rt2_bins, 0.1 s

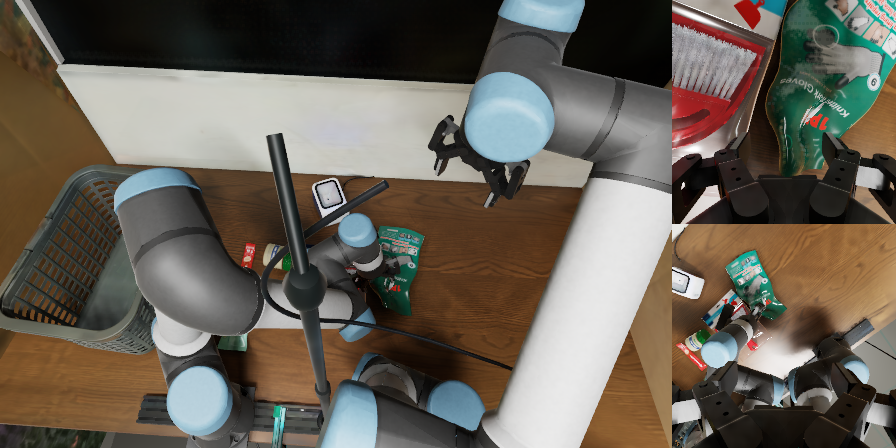R 276 -203 576, 0 0 -100, -66 -75 0, 85. L 340 -115 73, 3 -25 -97, 31 -92 25, 66. Camera -145 -12 1081, 55 2 -83, 5 -100 1

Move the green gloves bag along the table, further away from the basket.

0 128 128 128 128 128 128 0 128 127 123 128 128 128 57
